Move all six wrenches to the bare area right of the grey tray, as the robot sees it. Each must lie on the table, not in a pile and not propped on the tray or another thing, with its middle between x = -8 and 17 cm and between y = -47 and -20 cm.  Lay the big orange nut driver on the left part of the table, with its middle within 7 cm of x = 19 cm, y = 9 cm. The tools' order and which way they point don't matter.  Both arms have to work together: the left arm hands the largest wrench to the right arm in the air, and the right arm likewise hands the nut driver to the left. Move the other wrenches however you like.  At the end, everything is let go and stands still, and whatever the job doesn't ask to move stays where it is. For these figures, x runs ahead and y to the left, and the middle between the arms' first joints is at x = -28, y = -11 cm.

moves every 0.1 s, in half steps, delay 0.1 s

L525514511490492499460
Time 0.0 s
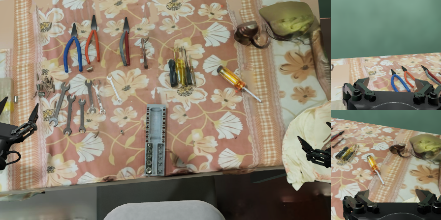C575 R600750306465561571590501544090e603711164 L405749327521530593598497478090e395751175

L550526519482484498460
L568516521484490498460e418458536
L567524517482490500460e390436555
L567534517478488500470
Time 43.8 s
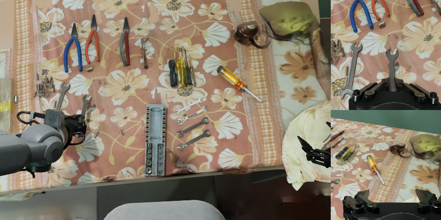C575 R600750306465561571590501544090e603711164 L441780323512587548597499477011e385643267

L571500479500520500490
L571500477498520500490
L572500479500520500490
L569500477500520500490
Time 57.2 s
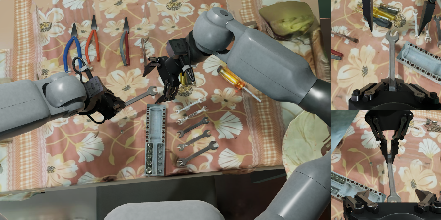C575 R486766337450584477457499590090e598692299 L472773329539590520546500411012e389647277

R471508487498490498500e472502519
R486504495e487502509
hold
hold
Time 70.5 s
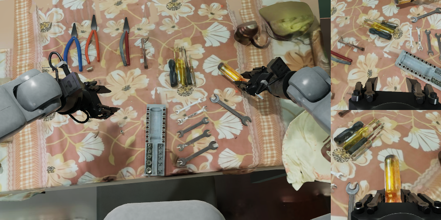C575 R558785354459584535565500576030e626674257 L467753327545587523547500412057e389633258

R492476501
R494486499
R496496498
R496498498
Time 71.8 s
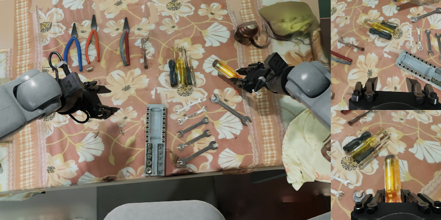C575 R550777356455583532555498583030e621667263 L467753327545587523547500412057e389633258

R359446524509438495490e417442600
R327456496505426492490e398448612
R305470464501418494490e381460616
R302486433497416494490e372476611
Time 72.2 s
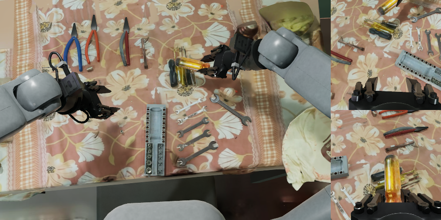C575 R517766356445583509508494600030e604658282 L467753327545587523547500412057e389633258

R320500413495418493490e373492600
R347504408492428497490e385504581
R386508420492446497490e407508559
R431508449496468498490e440508536
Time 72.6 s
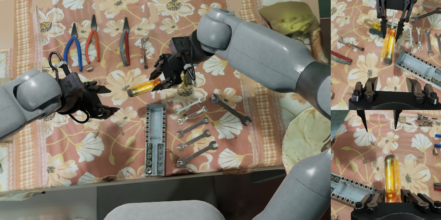C575 R487766338451584478458499591030e584657297 L467753327545587523547500412057e389633258

R470504479498486500490e474504515
R494504497
R500502504
hold
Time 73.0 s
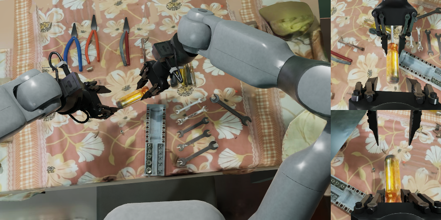C575 R483767335452584474453500588030e579657301 L467753327545587523547500412057e389633260

hold
L512522505
L521538508
L521538508
L519528510
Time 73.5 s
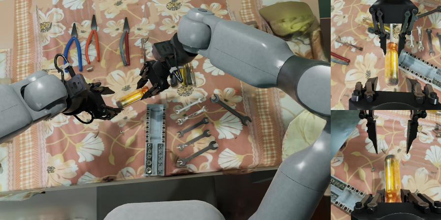C575 R483767335452584474453500588030e579657301 L470759327544587523547499412057e391635264

L515524510
L513520507
L511516507
L509512507
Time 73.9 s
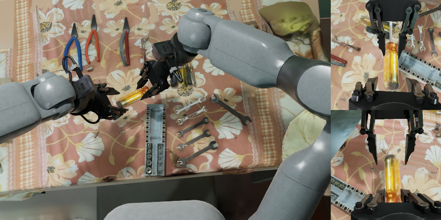C575 R483767335452584474453500588030e579657301 L473763328544587523547499412057e393637269

L509510507
L509510507
L509512507
L507508507
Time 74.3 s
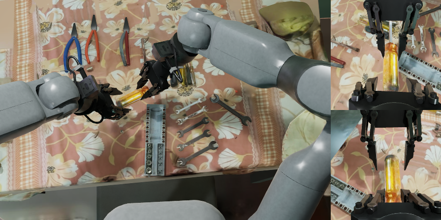C575 R483767335452584474453500588030e579657301 L474766329544587523547499412057e394638272

L504504504500500500460
L502500504500500500460
L502498504500500500460
L502498504500500500472
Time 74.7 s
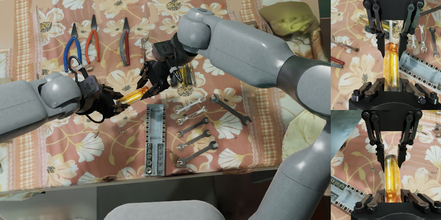C575 R483767335452584474453500588030e579657301 L474766329544587523547499412029e394638273

L502498502500500500472
L502500502500500500472
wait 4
R500498500500500500540
R500498500500500500540
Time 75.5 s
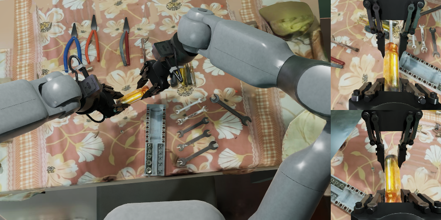C575 R483767335452584474453500588034e579657301 L474766330544587522547499412029e395638273

R506490503500500500540
R512482505500500500535
R515474512502502500522
R516472516502502500512
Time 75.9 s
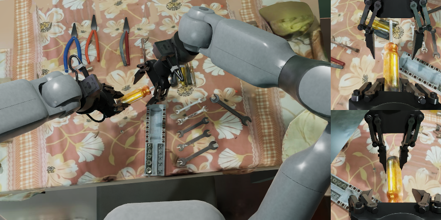C575 R484764335452584474452500588086e579656300 L475766330544587523547499412029e395638273

R519472514
R519472514
R518470516
R515476514
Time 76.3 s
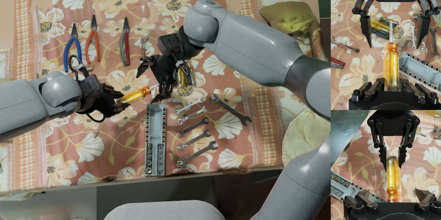C575 R487759337453584474452501588088e581655298 L475766330544587523547499412029e395638273

R509488511
R505494507
R504498504
R504498504
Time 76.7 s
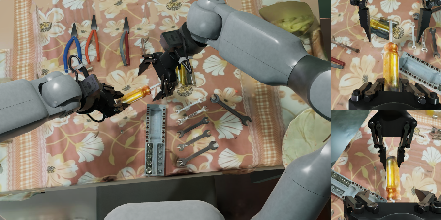C575 R488757338452584474453500588088e582654297 L475766330544587523547499412029e395638273

R504498504
R504498504
R504498504
R502500504
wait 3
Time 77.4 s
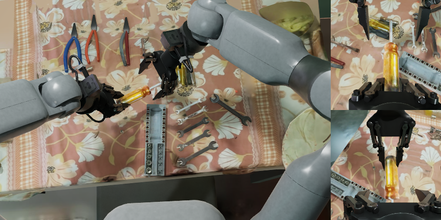C575 R488757338452584475453500588088e582654297 L475766330544587523547499412029e394639273

L472508501
L443516502
L431520505
L433518509
L429518509
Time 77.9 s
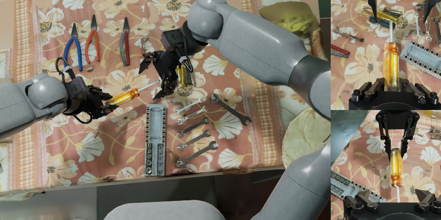C575 R488757338452584475453500588088e582654297 L463770330544587522546499411029e389641270

L431518509
L431518509
L431518509
L431518509
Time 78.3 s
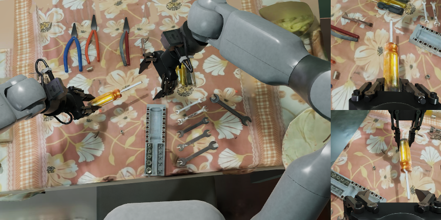C575 R488757338452584475453500588088e582654297 L451774330545587522546499411029e384643266

L433522509
L433528509
L435532507
L447546507
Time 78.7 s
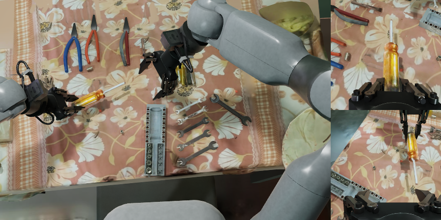C575 R488757338452584475453500588088e582654297 L437779331545587522546499411029e379647264

L457558506
L464560502
L478536504500498500532
L491514505500498500532
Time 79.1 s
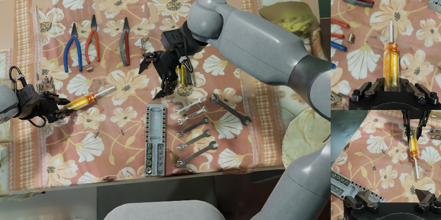C575 R488757338452584475453500588088e582654297 L429790331544587522546499411031e377653267

L498498504502500500528
L500492504502500500510e489504489
L492456499e486484462
L489424493
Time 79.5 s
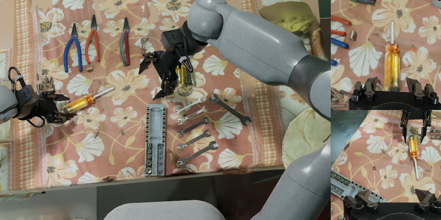C575 R488757338452584475453500588088e582654297 L428787331544587522546499411059e376651263

L477400492502500500530
L468394483500500500530
L477434494500498500521e484482438
L492480501502498500506e485506474
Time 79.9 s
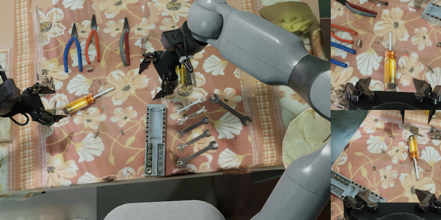C575 R488757338452584475453500588088e582654297 L424770329544587523546500411086e374645252

hold
hold
hold
hold
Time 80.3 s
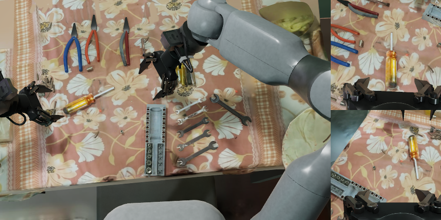C575 R488757338452584475453500588088e582654297 L423769329544587523547500412089e373645250

hold
hold
hold
hold
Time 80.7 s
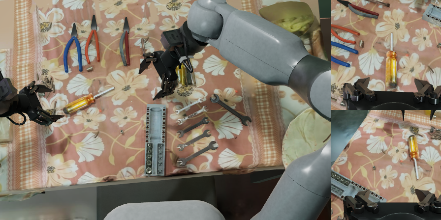C575 R488757338452584475453500588088e582654297 L424769329544587523547500412089e373645249

hold
hold
hold
hold
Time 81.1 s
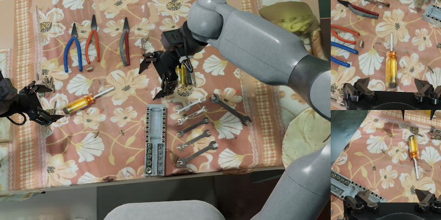C575 R488757338452584475453500588088e582654297 L424769329544587523547500412089e373645249

hold
hold
hold
hold
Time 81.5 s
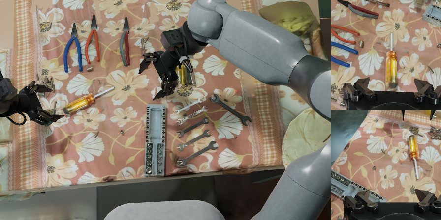C575 R488757338452584475453500588088e582654297 L424769329544587523547500412089e373645249

done
